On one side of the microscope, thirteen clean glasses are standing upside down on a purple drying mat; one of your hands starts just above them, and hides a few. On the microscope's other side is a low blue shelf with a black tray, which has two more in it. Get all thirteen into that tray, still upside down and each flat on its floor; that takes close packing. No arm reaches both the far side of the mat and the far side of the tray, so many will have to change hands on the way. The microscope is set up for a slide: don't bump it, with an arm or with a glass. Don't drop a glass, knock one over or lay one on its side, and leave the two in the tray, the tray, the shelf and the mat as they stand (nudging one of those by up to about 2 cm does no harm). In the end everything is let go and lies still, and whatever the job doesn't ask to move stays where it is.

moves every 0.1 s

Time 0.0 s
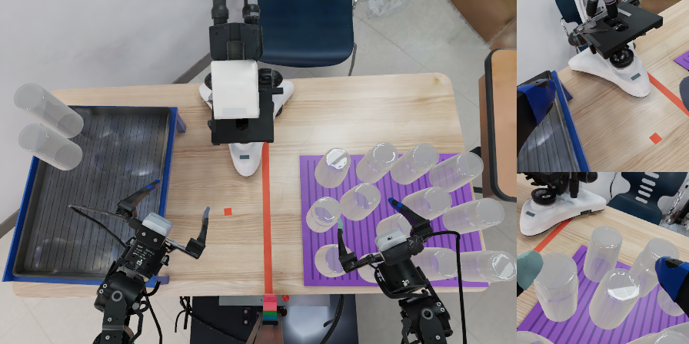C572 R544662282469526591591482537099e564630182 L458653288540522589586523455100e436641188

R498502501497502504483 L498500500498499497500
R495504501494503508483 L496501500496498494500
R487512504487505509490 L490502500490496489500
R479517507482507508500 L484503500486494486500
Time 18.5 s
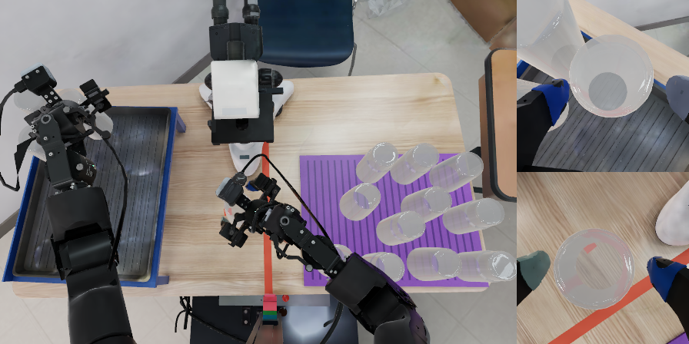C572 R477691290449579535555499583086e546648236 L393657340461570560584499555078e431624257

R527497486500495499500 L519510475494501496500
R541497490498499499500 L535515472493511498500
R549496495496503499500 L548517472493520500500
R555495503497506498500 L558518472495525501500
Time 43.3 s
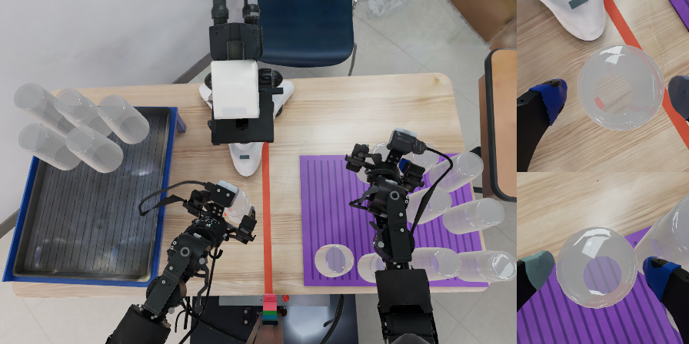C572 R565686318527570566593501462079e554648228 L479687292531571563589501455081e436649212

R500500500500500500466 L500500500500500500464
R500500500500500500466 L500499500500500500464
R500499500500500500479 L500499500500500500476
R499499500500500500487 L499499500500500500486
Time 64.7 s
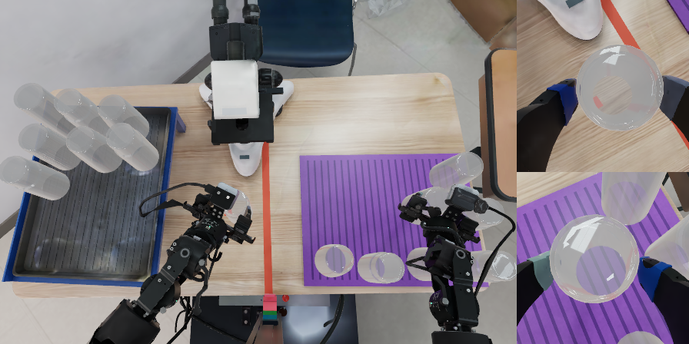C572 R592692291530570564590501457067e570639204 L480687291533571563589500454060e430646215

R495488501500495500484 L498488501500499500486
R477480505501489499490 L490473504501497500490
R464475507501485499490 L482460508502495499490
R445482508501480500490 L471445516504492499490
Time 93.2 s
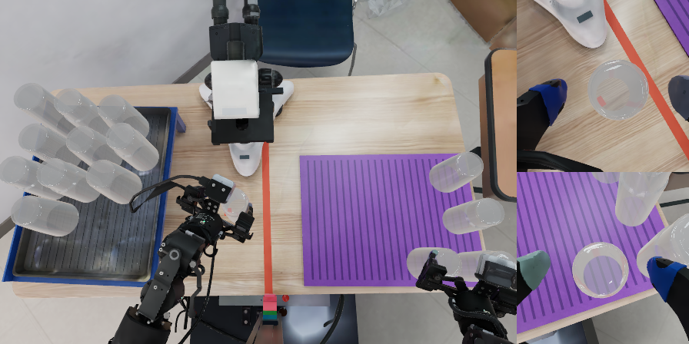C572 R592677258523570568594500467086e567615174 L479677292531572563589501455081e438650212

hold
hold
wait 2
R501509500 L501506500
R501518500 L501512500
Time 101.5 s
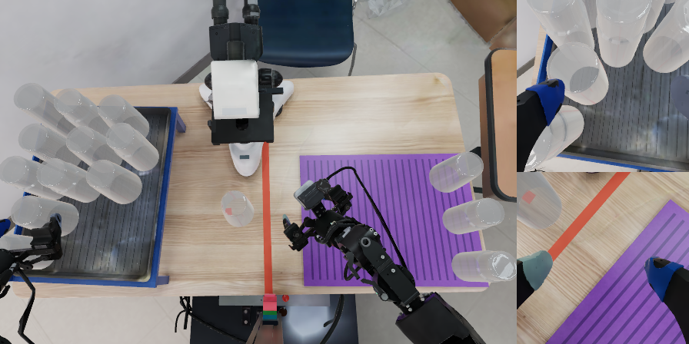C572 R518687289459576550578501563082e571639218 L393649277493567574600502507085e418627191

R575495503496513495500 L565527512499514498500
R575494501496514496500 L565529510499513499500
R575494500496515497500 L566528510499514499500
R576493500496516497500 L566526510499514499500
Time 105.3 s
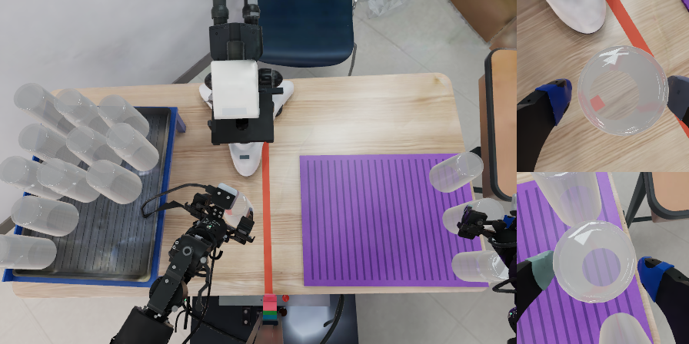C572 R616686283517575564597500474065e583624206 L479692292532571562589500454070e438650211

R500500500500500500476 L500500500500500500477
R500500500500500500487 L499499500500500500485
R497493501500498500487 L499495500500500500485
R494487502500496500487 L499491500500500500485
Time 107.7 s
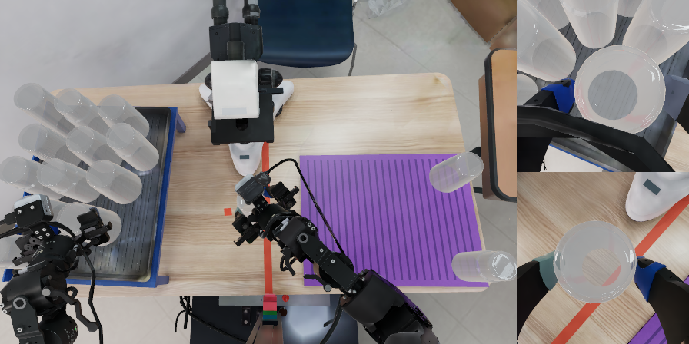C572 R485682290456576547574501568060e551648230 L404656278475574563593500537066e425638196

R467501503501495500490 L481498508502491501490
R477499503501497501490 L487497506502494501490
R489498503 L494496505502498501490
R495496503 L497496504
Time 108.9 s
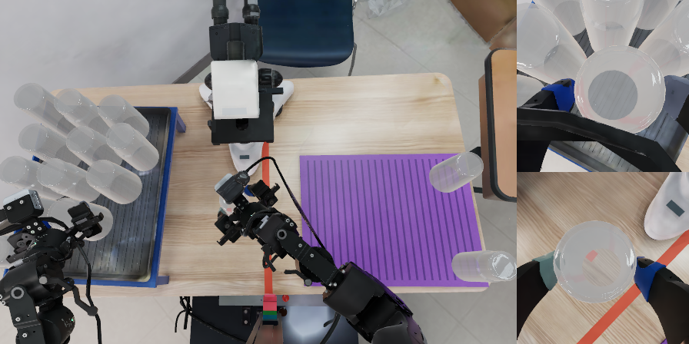C572 R477682290453576546571501570060e545649233 L400656280470573562590500544066e424638198

hold
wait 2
R501504500 L498504503
R501509500 L496507507
R501514499 L497513505
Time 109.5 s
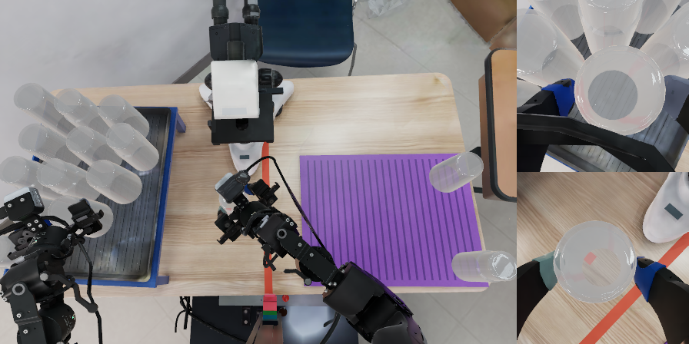C572 R477683291453574547571501570060e545649233 L399657282470572563590500544066e424639199

R502518496 L498517502
R501515495 L500515500
R500511496 L501512499
R500506497 L500507499
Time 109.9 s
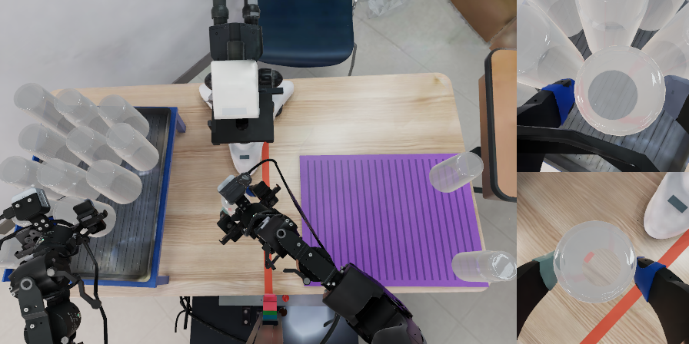C572 R477687291453575547571501570060e545649232 L399661282470572562590499544066e425639199

R500504496e503499502 L499504499
R500503496e503499502 L500503499
R501502499 L500503499
R501502499 L500503499
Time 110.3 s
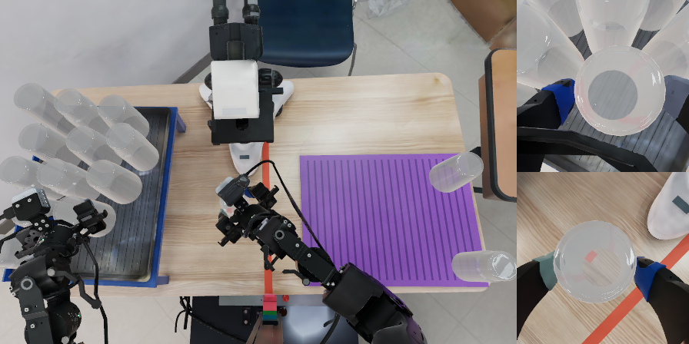C572 R476687291453575547571501571060e545649232 L399662282470572562590500544066e425639199

R501502499 L500503499
R501502499 L500502499
hold
hold
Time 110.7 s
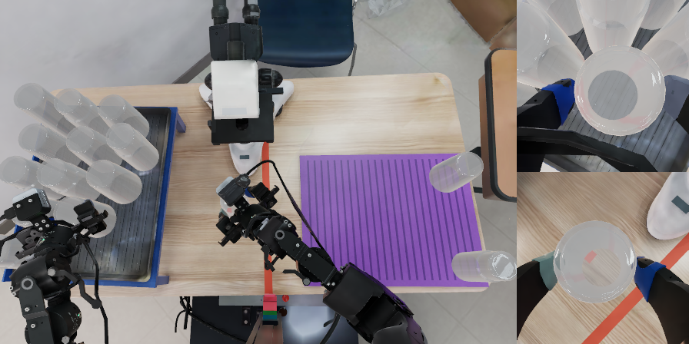C572 R477687291453575547571501571060e545649232 L399662282470572562590500544066e425639199

hold
R501501500500500499528 L500501500500500500517
R501501500500500499528 L500500500500500500517
R506501496502496497520 L501497499498502502513
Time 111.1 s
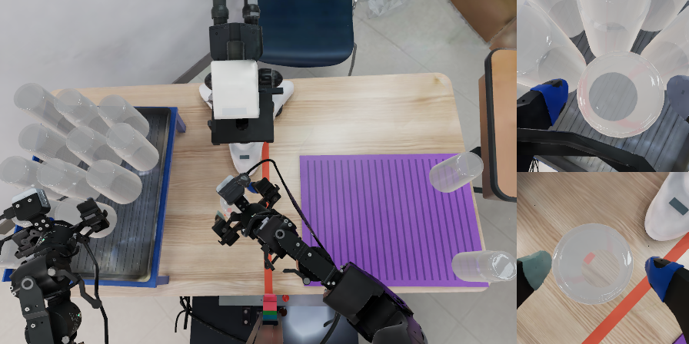C572 R477687291453574547571500570082e545649233 L399662282469572563590500544080e425639199

R511502491503491495500 L502495497497504503500
R529503488500493496500 L504483496497507504500
R545503487496498498500 L506475495497509503500
R562503499495506499500 L512475499499510501500
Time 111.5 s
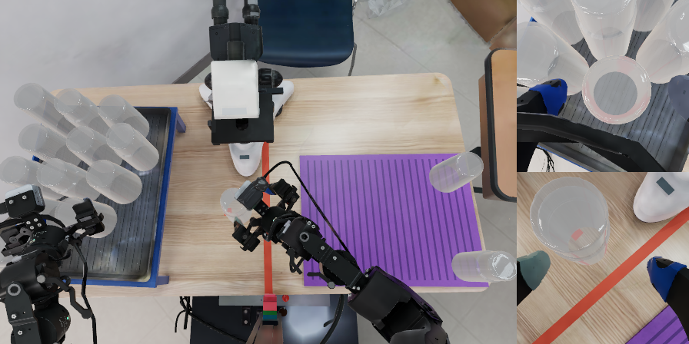C572 R487686289452576545566497575086e555647231 L400655282471572563593505536081e422637199

R569502508495511499500 L517481500500509498500
R572500517496514498500 L531490504499515496500
R571500518497513497500 L540495508500520496500
R571499518498514497500 L549504510499524498500
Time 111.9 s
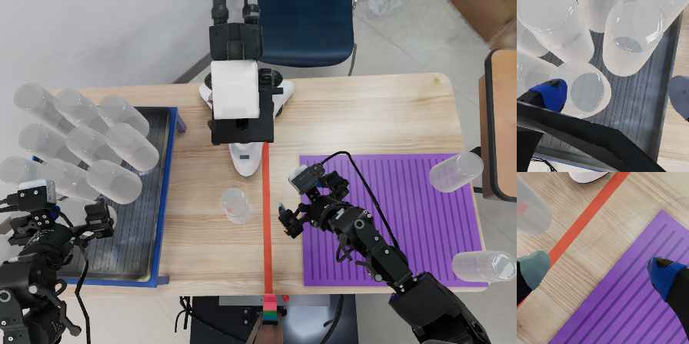C572 R516685296462578549579500562086e569640226 L413651284490573567599501514081e420635200

R573500516497515497500 L553510510499527499500e492492503
R573500515497516498500 L555516510499527499500e492493504
R574499515498516498500 L552522507499524500500
R574499513499517498500 L553527505500521499500
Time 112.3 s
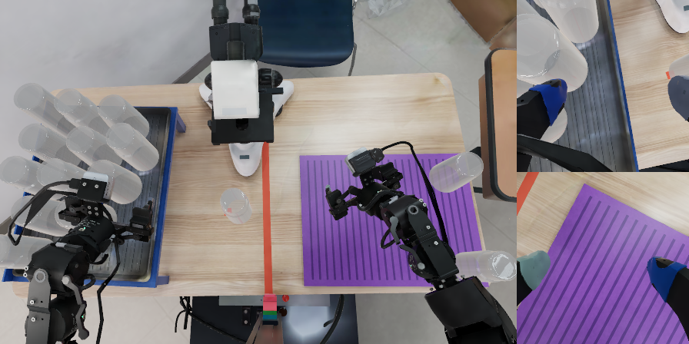C572 R544684303474580554590500543086e576634224 L434657288514573567598501478081e418634202

R574498512499518499500e508492494 L551527506501517498500
R573498511500519500500e505495496 L552528504501513498500
R573497511501520500500 L552527503501511498500
R574496508502521500500 L553525502500508498500
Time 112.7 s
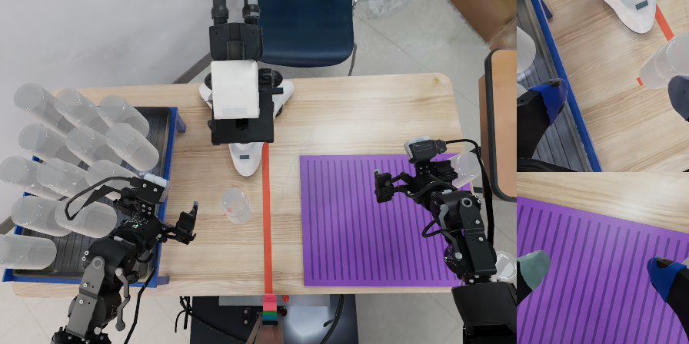C572 R573683308489579560598500518086e579631223 L454666290527570566592502460081e422639206

R573494508503521500500 L551524502499506499500
R573493508505521500500 L549521501499505499500
R571495507506521499500 L544518501498503499500
R561500503505519499500 L535514501
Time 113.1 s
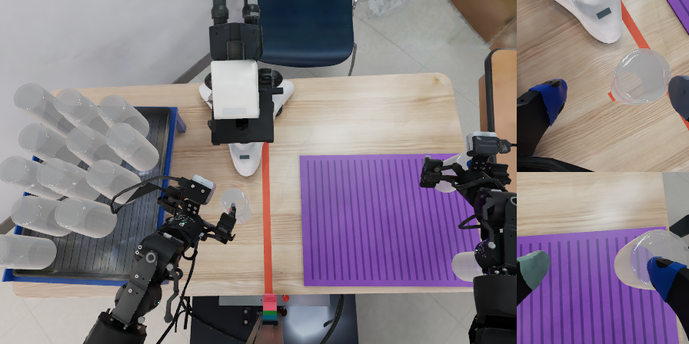C572 R600680312508574567599499489086e580629226 L472674292531570564589501455081e430646211

R550503501505517500500 L529512500
R532505500504512500500 L518510499
R518507499502508501500 L513507498
R507506499500503501500 L505504499
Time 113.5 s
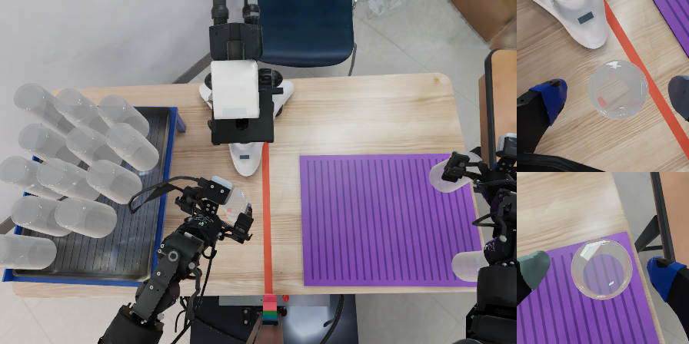C572 R613680312519570569596500473086e579629229 L479676292532571563589501455081e434648213

R502503499 L503503499
R499503499 L500502499
R498503499 L500502499
R498503499
R498503499
R498502499
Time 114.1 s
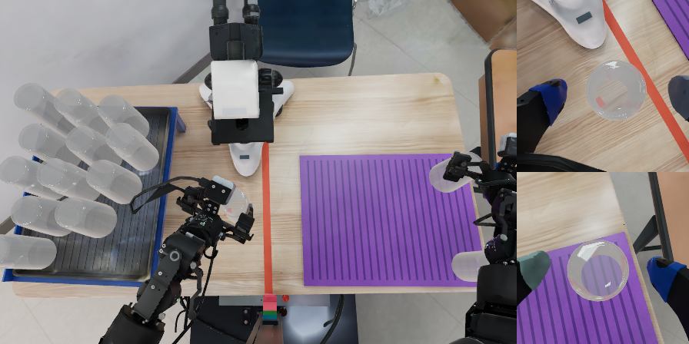C572 R614681312519570569596500473086e579629230 L479676292532571563589500455081e435649213

R499502499
hold
R499509499 L500507500
R500517498 L500513501
R500524499 L500521500
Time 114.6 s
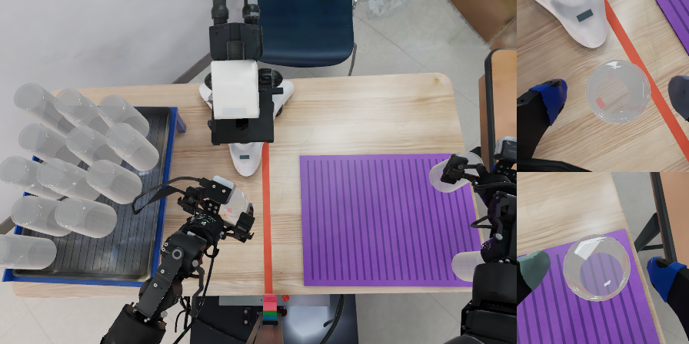C572 R614685312519570569596500473086e577630231 L479679293531570564590500456081e435649213

R500526500 L500526499
R500519500 L500522498
R500511500 L500516497
R501503501 L500506499
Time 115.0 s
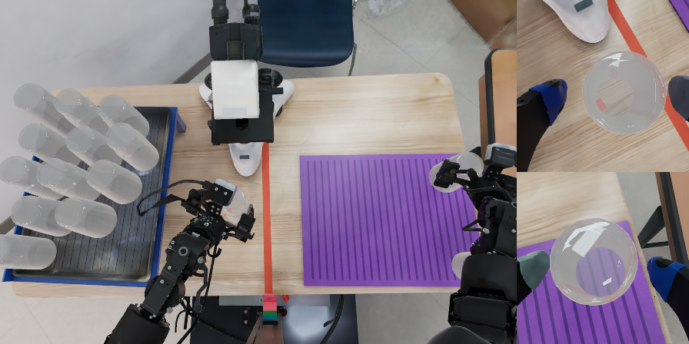C572 R613692312519570569596500473086e575631235 L478686293531571564590500456081e436649212

L501503498
hold
hold
hold
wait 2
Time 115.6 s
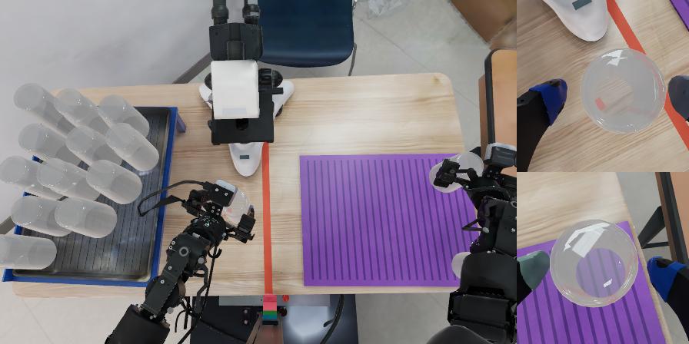C572 R614692312519570569596500473086e575631236 L479686293531571564590500456081e436649212

hold
hold
R500500500500500500464 L500500500500501500464
R500500500500500500464 L500500500500501500464
R500500500500500500477 L499499500500500500476
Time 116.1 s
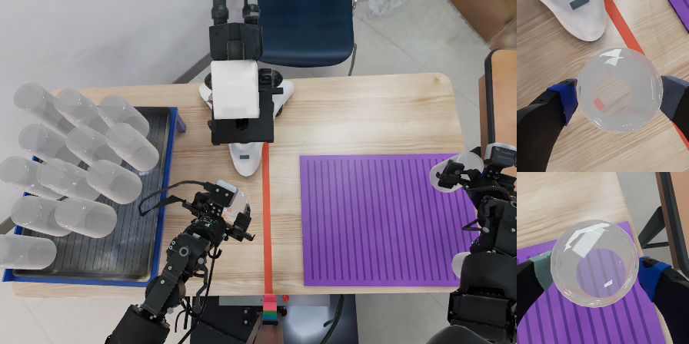C572 R613692312519570569596500473067e575631236 L479687292532571563589500455060e436649212

R500500500500500500484 L499499501500500500486
R498494500500497500484 L498493500500502500486
R495487500500494500484 L498487500500503500486
R476481502501486500490 L490474496500506500490
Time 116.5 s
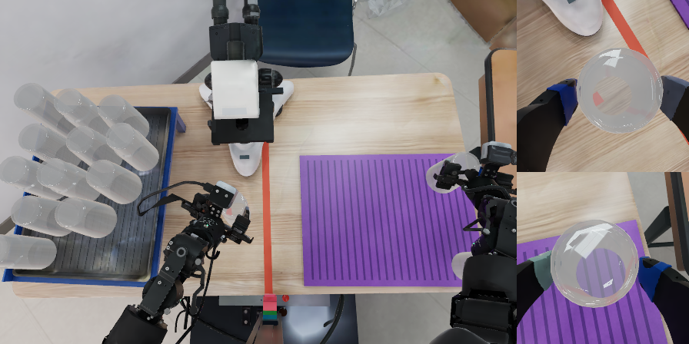C572 R611691312515571568598500478067e575631234 L479686291533573560588500453060e435649212

R463476504502481499490 L482460495502508499490
R442482504502476499490 L471447495505510500490
R431489503502476500490 L466444491504511500490
R426496499501478501490 L463443490504508501490
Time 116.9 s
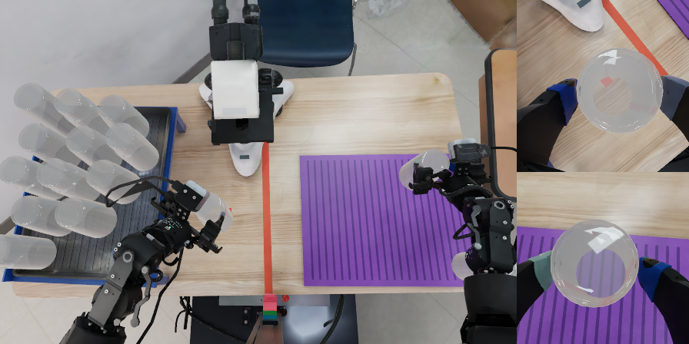C572 R588686312493571570599500511067e578632225 L467668285542573554581497441060e422639209

R426499496501480501490 L463443491504504501490
R426498495501482500490 L464450491504498501490
R425498493501483500490 L463457492503493501490
R425497491501484501490 L458468490502489501490
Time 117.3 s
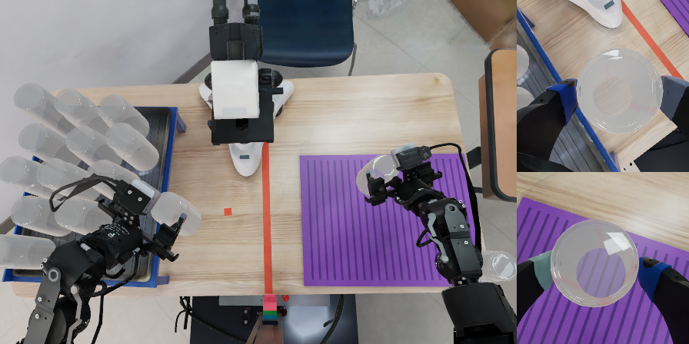C572 R559686309476572566594500535067e576634222 L451651281539573557584498445060e415630202

R425496490501485502490 L452475489503486502490
R425497488501486501490e483517499 L446486485502481501490
R425497487501487501490e479518501 L442493482502479500490
R425496486501488502490 L441498476502475500490
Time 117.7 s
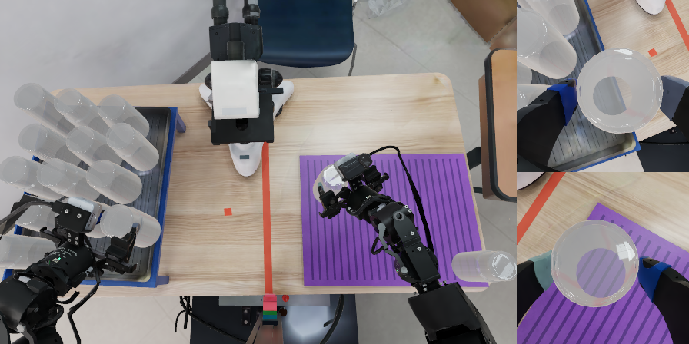C572 R534687304466572560587500550067e571639222 L433647275524573564593500464060e420631192

R426495486501488502490 L441501472501471500490
R426493487502489502490 L445500470501468500490
R425492487502490502490 L447498471502465500490e523498478
R426493485501491503490 L449498480502465500490e512497487
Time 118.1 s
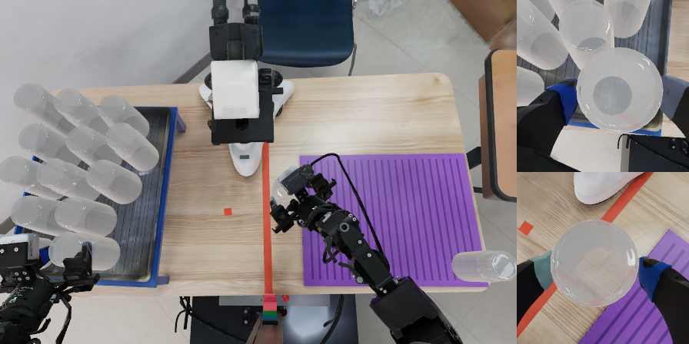C572 R503687296456572553577500564067e559646225 L407649262490573568599500515060e432633182

R428493485501492503490 L451500488501467501490
R439496488501494502490 L458501499502473501490
R449499490501495501490 L465502506503478501490
R467501495 L477502508502486501490
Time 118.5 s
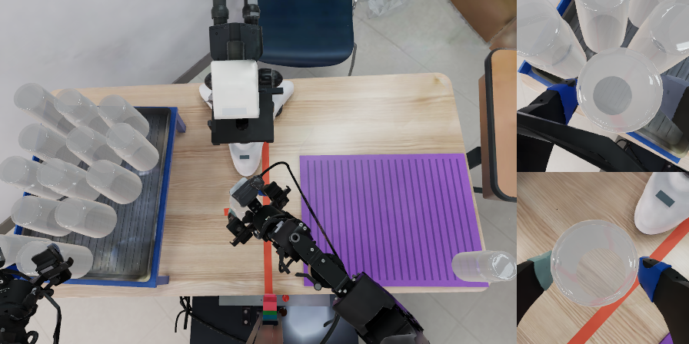C572 R480687291450571550571500570067e548650228 L392651260466573559587500550060e431634184

R479500497 L486500507502492501490
R491499501 L493498505502497501490
R496497502 L497496504
R498496503 L498495504
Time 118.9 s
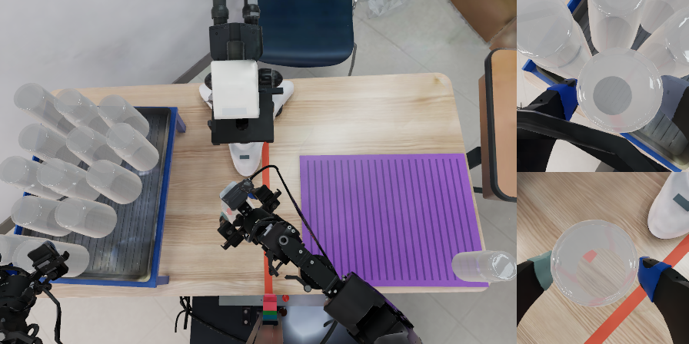C572 R477688290451572549571500571067e545650228 L389653260463574557584500554060e430634185

R498495504 L498494504
R498495504 L498494504
R498495503 L498494504
R499496502 L498496502
R499497502 L499497501
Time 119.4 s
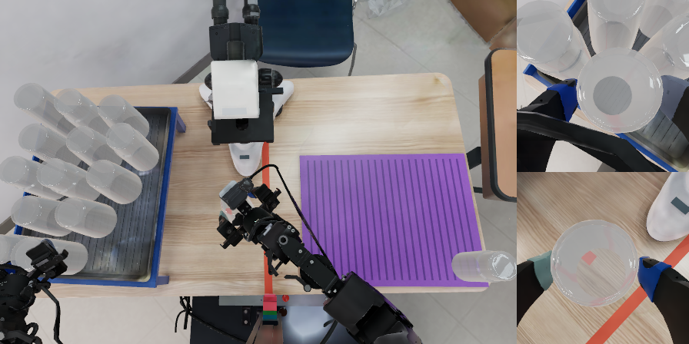C572 R477688290450571550571500570067e545650228 L389652261463573558584500554060e429634185

R500498501
hold
hold
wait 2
R500505500 L498503504
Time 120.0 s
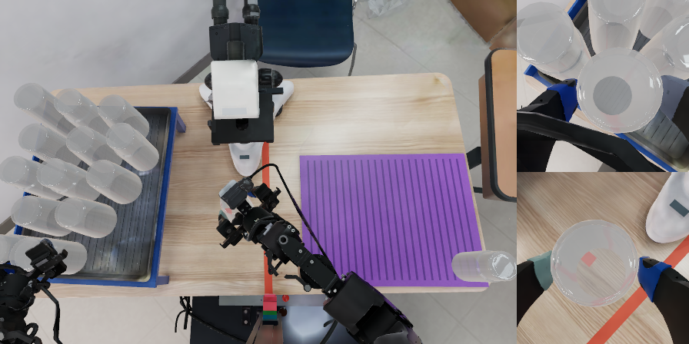C572 R477687291450570550571500570067e545650228 L389651261462572558584500554060e429634186

R501510500 L496507507
R501515498 L498513506
R500516497 L499517502
R499513496 L500515500
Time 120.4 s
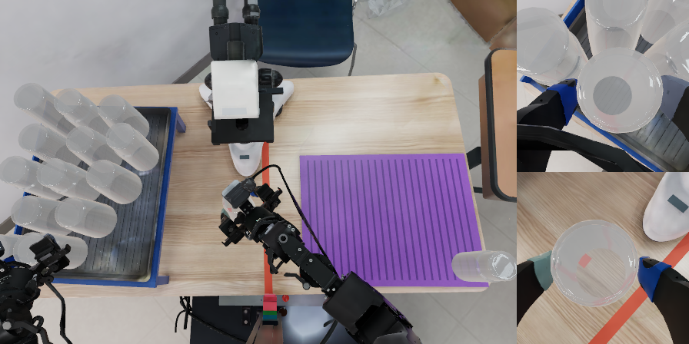C572 R478691292451570552572500569067e545650228 L388655264462571559584501554060e429635187

R499509496 L500512499
R498505496e503499503 L500507499
R498504496e504499503 L501504499
R500502498 L501503499
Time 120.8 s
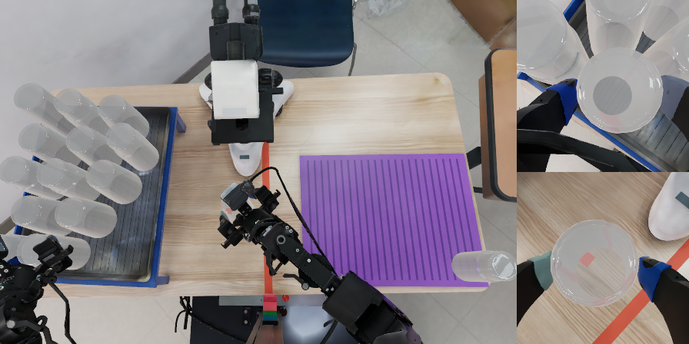C572 R476692291450570551571500570067e545650229 L388657263462572558584500555060e430635186

R501502499 L501502499
R501501500 L501502500
L501502500
L501502500
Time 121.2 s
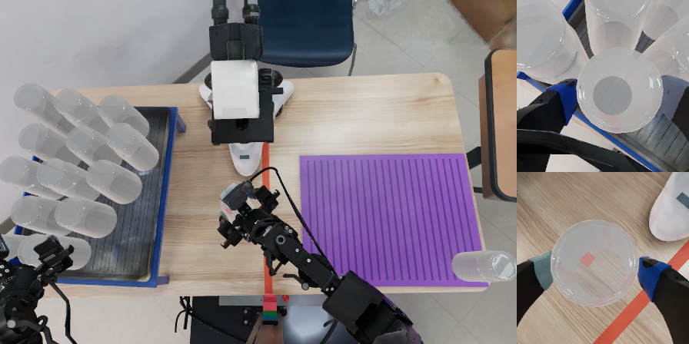C572 R476692291450570551571500570067e545650229 L388657263462572558584500555060e430635186

R501502499
hold
hold
hold
hold
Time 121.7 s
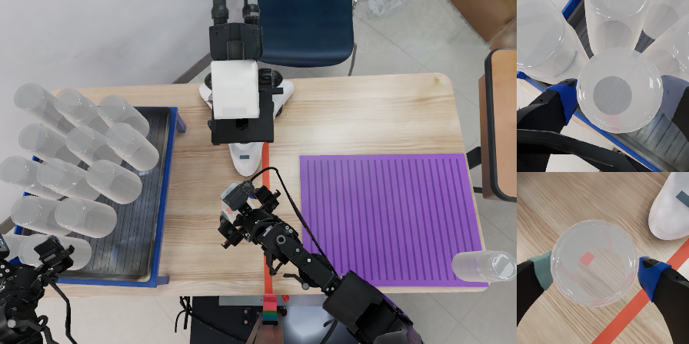C572 R477692291450570551571500570067e545650229 L388657263462572558584500555060e430635186

R500500500500499500517 L500500500500500500517
R500500500500499500517 L500500500500500500517
R507500494501497498513 L501495497499502501513
R513501486502495496500 L503491494498504503500
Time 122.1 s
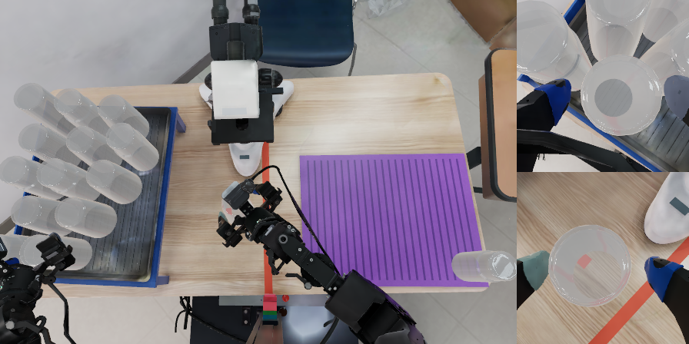C572 R478690292449569552570498571082e547649228 L387655263461571559585502553075e430635186

R533501480499501497500 L508480493498506503500
R548502473494508499500 L513475491498508501500
R566501477493515499500 L520476500499512501500
R573497485494518498500 L527484507499515499500
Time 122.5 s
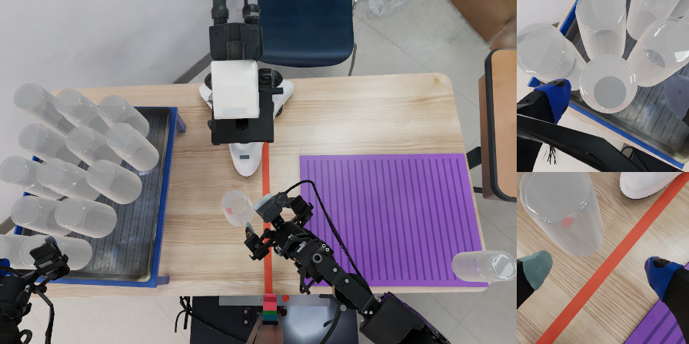C572 R494690285455571554576500565082e559647220 L391647262466570562589504545075e429633184

R576497488495520497500 L540497517499522497500
R576497488496520497500 L548506523499527497500
R576497486496521497500 L554517525499528498500
R576496486497522498500 L554523523500526499500e493496504
